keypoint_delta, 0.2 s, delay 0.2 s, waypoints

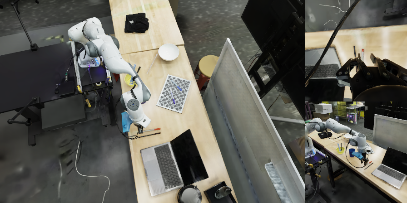R -80 1333 477, 7 100 -6, -13 6 99, 44. Camera 1371, 0 89 46, 100 0 0

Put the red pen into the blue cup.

R502507494503500497498500506
